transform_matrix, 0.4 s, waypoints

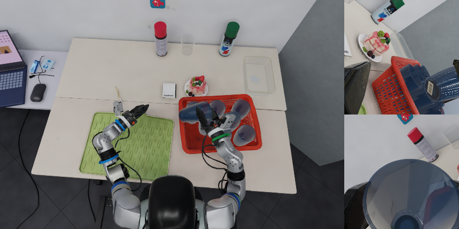R 374 -113 242, 91 41 2, 32 -68 -66, 76. L 408 131 184, 70 -71 -1, -39 -39 84, 82. Camera 20 8 1015, 39 0 -92, 2 -100 0
right matrix: 0.259 0.323 0.910 0.374 -0.605 -0.680 0.414 -0.113 0.753 -0.658 0.019 0.242; gripper: 0.076
left matrix: 0.598 -0.386 0.702 0.408 0.586 -0.386 -0.712 0.131 0.546 0.838 -0.005 0.184; gripper: 0.082

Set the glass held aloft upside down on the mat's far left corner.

right matrix: 0.319 0.236 0.918 0.428 -0.849 -0.359 0.387 -0.078 0.421 -0.903 0.086 0.236; gripper: 0.060
left matrix: 0.622 -0.274 0.734 0.434 0.715 -0.183 -0.674 0.115 0.319 0.944 0.082 0.214
